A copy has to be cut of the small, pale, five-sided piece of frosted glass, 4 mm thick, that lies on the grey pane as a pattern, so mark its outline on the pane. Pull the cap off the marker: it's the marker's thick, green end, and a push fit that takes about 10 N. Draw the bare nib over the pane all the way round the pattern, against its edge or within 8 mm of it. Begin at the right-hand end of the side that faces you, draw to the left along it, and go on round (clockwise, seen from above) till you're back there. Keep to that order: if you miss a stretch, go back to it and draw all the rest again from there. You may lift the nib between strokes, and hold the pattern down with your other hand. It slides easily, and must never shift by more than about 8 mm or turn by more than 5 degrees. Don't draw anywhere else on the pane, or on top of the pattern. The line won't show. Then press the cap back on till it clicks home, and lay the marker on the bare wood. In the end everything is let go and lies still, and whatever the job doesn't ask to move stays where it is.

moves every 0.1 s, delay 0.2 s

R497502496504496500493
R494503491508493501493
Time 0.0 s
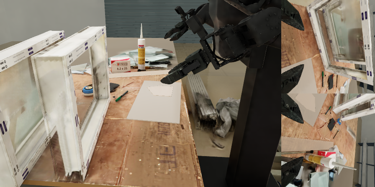C524 R535576628424560475471503596095e642550585 L514571436423557529536502593095e646535433

R488508480516484502475
R483512471523477502478e521477517
R479517461529470502466e521470530
R480520455533465501475
R477521452532463503480
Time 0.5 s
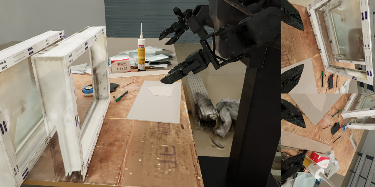C524 R528578620427563474449475582072e645546589 L514571436423557529536502593095e646535433

R475520452531462504489
R474520453530460504495
R473518453530459504500e461486559
R471517455529458505500
R471517454528457506500
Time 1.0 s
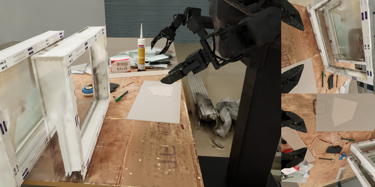C524 R516587598440575471420440509049e640537610 L514571436423557529536502593095e646535433

R470517456526456507500
R469516456525455507500
R467516459524455507500
R464513459523455508500
R460513456522452510500
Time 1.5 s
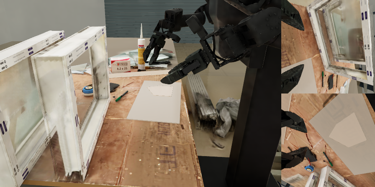C524 R504598574457584467452448429049e607531631 L514571436423557529536502593095e646535433

R456513450521448511500
R454512447518446511500
R454510446516448510500
R456508448513451510500
R462510447511452509500
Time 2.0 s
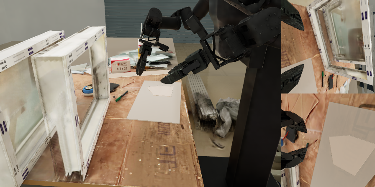C524 R490609553473591467532476408049e568537621 L514571436423557529536502593095e646535433

R469514454511453508500e437460467
R470514458511453508500e443458464
R477509475510466507500e461469471
R485504488507481505500
R493502495503492502500
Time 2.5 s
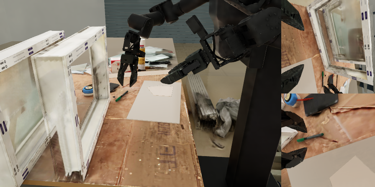C524 R476616530487593466589496454049e540527604 L514571436423557529536502593095e646535433

R497501498
hold
hold
hold
hold
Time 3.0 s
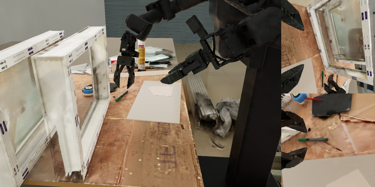C524 R474617528488594468594500465049e535523598 L514571436423557529536502593095e646535433

R499504498500500500490
R497508495500500500490
R497515492500500499481
R497520489500500499486
R499518491500500499490
R501514493
R501510497
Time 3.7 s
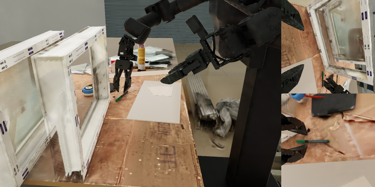C524 R471622525488594468594501465031e534525595 L514571436423557529536502593095e646535433

R502508499
R502505500
R502503500
R502502499500500500472
R502502499500500500472
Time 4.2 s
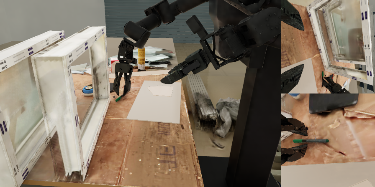C524 R471626524488594468594500465028e534526592 L514571436423557529536502593095e646535433

R502501499499500500480
R501501499500500500492
R501501500500500500492
R500500501500500500492
hold
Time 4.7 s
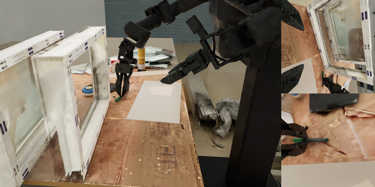C524 R471626524488594468594500465009e534527593 L514571436423557529536502593095e646534433

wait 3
R500494500 L501501503500501500492
R500488500 L501502507500502500492
R502477499498504499492 L502504514500505499477e502484481
R502468499496508499492 L503505519500507498480e501479473
R511468499491520495492 L506508520499508497469
R521473499486530491492 L505508521499508498477
R531478498481537487492 L505508526500509499470e496485478
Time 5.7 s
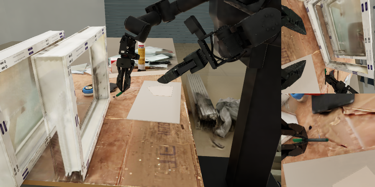C524 R474615524487593465588494452009e538529597 L515573442426558535544502590070e646529425

R535480499479542484492 L506508530500511499478e493484474
R538484500478542480492 L510514537500514497481
R541485500476543478492e568538519 L511516543500516497489
R541488500475542476492e573529522 L512517550501519498494
R544495506477538474492 L513517552501520499500
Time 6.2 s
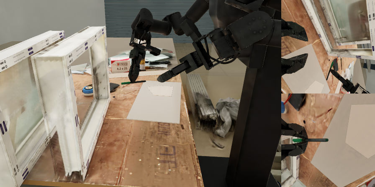C524 R489602522479580444531452418009e562546605 L518578458437560549562501579036e641525414

R543496504477536473492 L514519552502521499500
R544496501476534472492 L515519552502521499500
R544497500475532470492 L516521550502520500500
R543498500475530469492 L517520551503521501500
R542499498474529467492 L519523549504521500500e453514483
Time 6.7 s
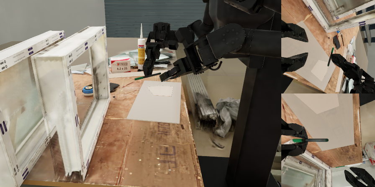C524 R505598523473566430460426446009e594555609 L524586481456559567583499555034e627527402

R542499498474527467492 L518523548504521501500
R541501498473525465492 L517522543504519502500
R540502499473524465492 L516520539504517502500
R535503500475520468492 L513517531504513501500
R532503499478516471492 L510513525503511501500
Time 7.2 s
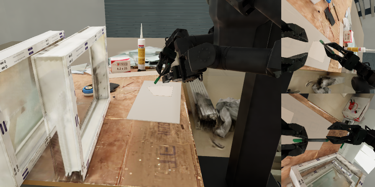C524 R524596523470547417410456508009e625554600 L533596505481554582597499523034e608535397

R520503500485511480492 L506508516502507501500
R513501500491507488492 L503505511502504501500
R505500501496504494492 L501503505
L500501502
Re499499504
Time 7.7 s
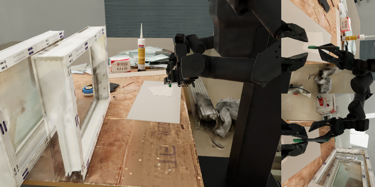C524 R536597522467535412406498535009e639550592 L537601514492550586600500509034e602542400

Re499499504
hold
hold
hold
L501503504
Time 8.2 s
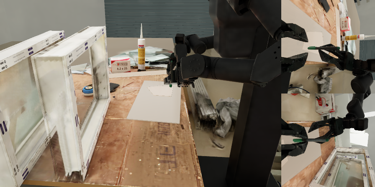C524 R536597522466535412407499536009e640549592 L537601514492550586600500509034e601543401

L501505509
L501508515
L500509519
L499509519500500499494
L498509517500500499494
L498508513500500500492
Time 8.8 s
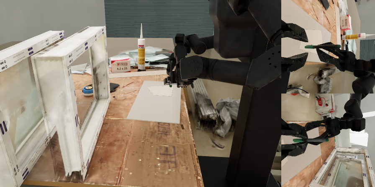C524 R536597522466534412407499536009e640549592 L538605521493550586600499509034e601547405

L499507511500500500495
L499504506
L499501502
L499501499500500500474
L499501499500500500474
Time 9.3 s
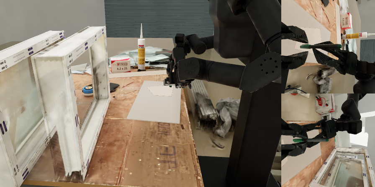C524 R536597522466534412407499536009e640549592 L537607526493550586600499508026e599551410

L499501500500500500482
L500500500500500500489
L500500500500500500489
L500500500500500500489
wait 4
R500498500 L500502500
R500495500 L500504500
R500493500 L500506500
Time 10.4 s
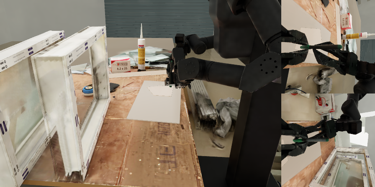C524 R536597522466535412407499536009e640549592 L537608526493550587600499508012e599552410

R500491499 L501508499
R500486498e501496508 L501511497
R500480497e502495509 L501514496
R501485499 L501511498
R501491501 L501507501
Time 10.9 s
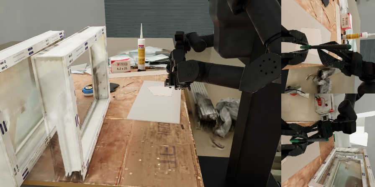C524 R536592522467534412406499535009e640548594 L537611526493550586600499509012e599552410

R501496501 L500504495
L500501489
R502503506499500500492 L500500475
R503505511 L500500465499500500490
R508513524498500500492 L485499462493501500490
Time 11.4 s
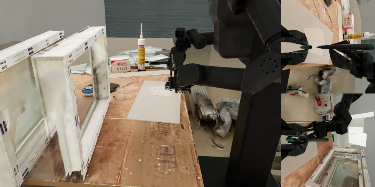C524 R536589522466533412406498535009e641547595 L537612522493549587600499508012e598550408

R511516533496500501492 L472496465489502499490
R514522544496501501492 L460488474488503501490
R515523548495501501492 L459488479488503502490
R516525551495501500492 L468489488492502502490
R514525550496501501492 L479492493495501502490
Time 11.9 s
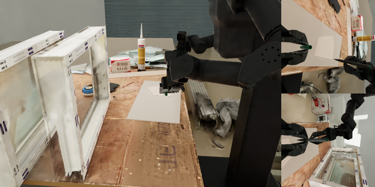C524 R540594536466525409406498535009e641545597 L528611507497562578600498505012e593545402

R512523548496501502492 L491496497
R511522545495501501492 L497498499
R506524531497501500492
R501525517
R499519505
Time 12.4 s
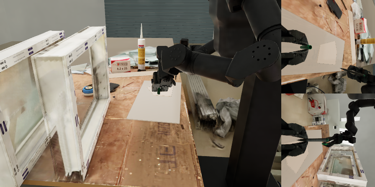C524 R548606560465516408407499536009e636548600 L520609504497567574600500504012e586546402

R499516501e487512492
R499509499e492508493
R498503500
hold
hold
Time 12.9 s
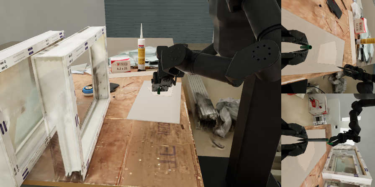C524 R548612561465516408407499536009e631553598 L520609504497567574600500504012e586545402

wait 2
R498504499499500501492
R498508499
R497508499
R498506499
R499505499
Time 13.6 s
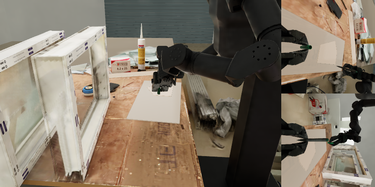C524 R548614562464515408407499536009e629554597 L520609504497567574600500504012e586545402

R500505499
R500503495e496500504
R499503492e498499503
R501503487
R500503482
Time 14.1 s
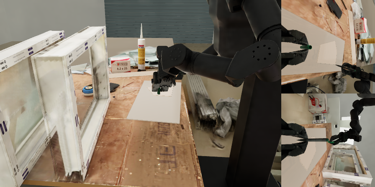C524 R546615561464514408407498537009e627555597 L520609504497567574600500504012e586545402

R500503479
R500503478
R500503479
R500503479
R500503479
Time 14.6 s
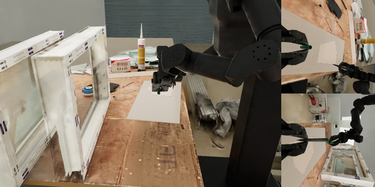C524 R544615552464514408407497536009e628555595 L520609504497567574600500504012e586545402

R500503479
R500503479e501500500
R500503479e500499501
R502503480
R501503480
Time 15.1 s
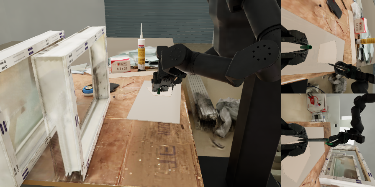C524 R542615542463514408407498537009e629556592 L520609504497567574600500504012e586545402

R500503479
R500503479
R500503480e498500502
R499503480e497500504
R501503480
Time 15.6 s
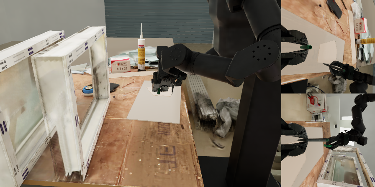C524 R541615534463514408407498537009e629557590 L520609504497567574600500504012e586545402

R499503480
R499503484
R499503488
R499499493502500498492e501496511
R498496495505500497492e506491516
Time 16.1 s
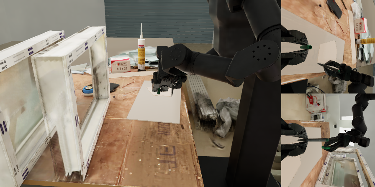C524 R539615526464514408407498536009e629557590 L520609504497567574600500504012e586545402

R501495496510498496492
R500495494513499495492
R500495496508500498492
R502496498
R503501500
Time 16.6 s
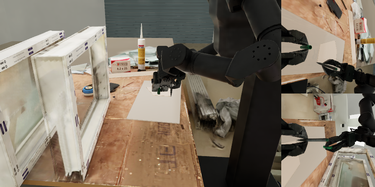C524 R537613523465529411407498536009e632553594 L520609504497567574600500504012e586545402

hold
hold
hold
hold
R500503501
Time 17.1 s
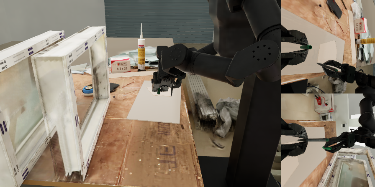C524 R538614523465529411407498536009e633553595 L520609504497567574600500504012e586545402

R499505502
R499506502
R498505500
R496503500
R493503501
R488503502
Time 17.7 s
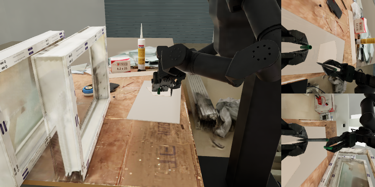C524 R538615523465529411407498536009e632553595 L520609504497567574600500504012e586545402

R484503502
R482503503
R482503503
R481503503
R481503503501500498492
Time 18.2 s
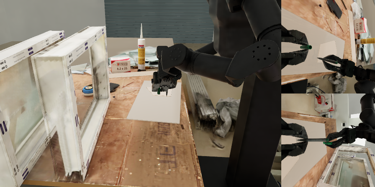C524 R530615524465529411407498536009e627556595 L520609504497567574600500504012e586545402

R482503503
R482503503
R482503503
R481503503
R482503503
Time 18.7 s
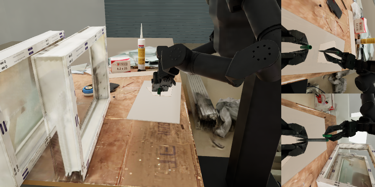C524 R521615526466530411407498535009e620559595 L520609504497567574600500504012e586545402

R482503503
R486503502
R489503502
R494499499504500498492e497498507
R498496498507500496492e502496510
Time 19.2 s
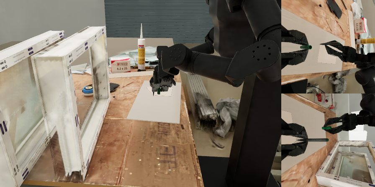C524 R514615527465530411407498536009e615560595 L520609504497567574600500504012e586545402

R500496495513499495492
R500496491517499494492
R500495492511499497492
R500495495
hold
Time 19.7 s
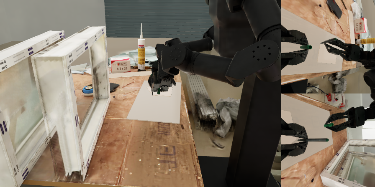C524 R513615526468549419407499536009e615559598 L520609504497567574600500504012e586545402

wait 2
R500503500
R500505500
R500506500
R499505500
R499503503
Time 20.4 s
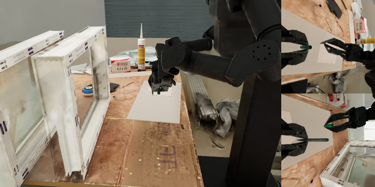C524 R513615525469550419406498535009e614559598 L520609504497567574600500504012e586545402

R500503507
R498503514
R497503519
R495503520
R494503520
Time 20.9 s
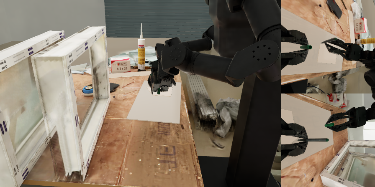C524 R512615528469549419406498535009e614559599 L520609504497567574600500504012e586545402

R494503521
R494503521
R495503521500500499492
R495503520
R494503521
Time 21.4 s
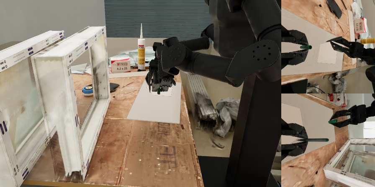C524 R509615537469549418406499535009e611558602 L520609504497567574600500504012e586545402

R494503521
R494503521
R495503521
R495503521500501500492
R495503521
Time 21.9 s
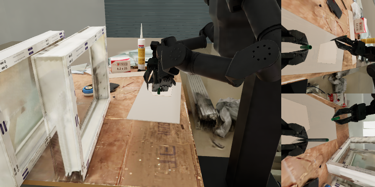C524 R506615546469549418406499534009e609557605 L520609504497567574600500504012e586545402

R495504520
R495503520
R496503517
R497503514
R503503509
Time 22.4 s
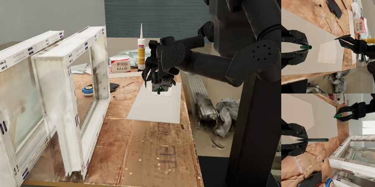C524 R504615553469548418406498535009e607556607 L520609504497567574600500504012e586545402

R508503506499500499492
R514503504e511500497
R518503504499500500492
R520503504498501500492
R520503505
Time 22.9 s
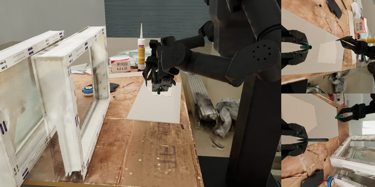C524 R507615557468547418406498535009e609555608 L520609504497567574600500504012e586545402

R520503506498500499492
R520503506
R520504506499500500492
R520503506
R520503506498500499492
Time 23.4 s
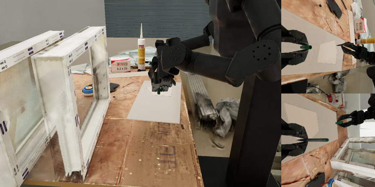C524 R514615559468544416406498535009e615554608 L520609504497567574600500504012e586545402

R520503507
R516503506
R513503505499500499492
R512503503
R512503502499500500492
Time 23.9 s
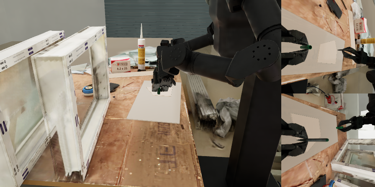C524 R522615562467542415406498535009e620552608 L520609504497567574600500504012e586545402

R517503500498500500492
R521503499497500500492
R523503498496501500492
R523503499496501500492
R523503499497500500492
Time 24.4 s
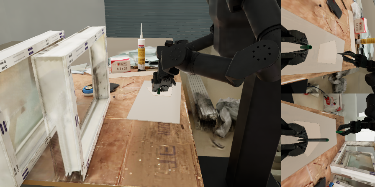C524 R529615562467538414406498535009e624550607 L520609504497567574600500504012e586545402

R522503499497500500492
R523503499497500500492
R523503499497500499492
R523503499497500499492
R523503499496501500492e510500489
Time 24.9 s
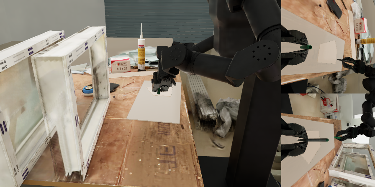C524 R539615561466533412406498535009e630549605 L520609504497567574600500504012e586545402

R518503499497501500492e509501489
R513503498
R508503496497500500492
R505503494496500500492
R501498495
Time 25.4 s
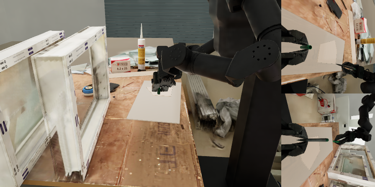C524 R545615561465529411407498536009e633549603 L520609504497567574600500504012e587545402

R501493497
R501480496 L504501503501500500490
R500470495 L508502507503500500490
R497469481 L518505515506499500490
R494472469502499499492 L526509522509497499490
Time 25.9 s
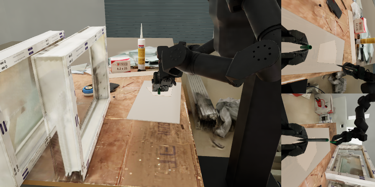C524 R545610558465526410407499536009e635548602 L521609504497566575600500504012e588546402

R492474460 L537513528511497498490
R492475457502499500492e511498489 L541514531512497499490
R492476456e508501486 L530510531509498499490
R490474455501500500492 L518505530505499498490
R490476458 L504499524
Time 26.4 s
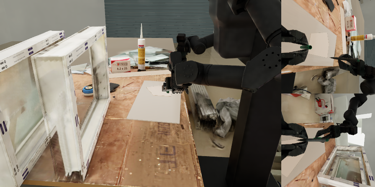C524 R540597540466531411407499536009e641544601 L536613518493552585600499508012e598549406

R491476459501500500492 L500498518
R492483469 L498499509
R494486476 L498498504
R496499488 L498499501
R498505495
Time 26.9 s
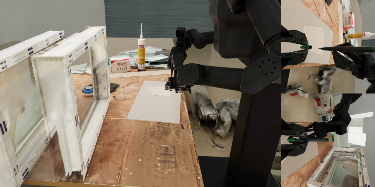C524 R537589525466533412407499536009e642545597 L537613526493550586600499508012e599552411

R499506499
R499502499
hold
hold
hold
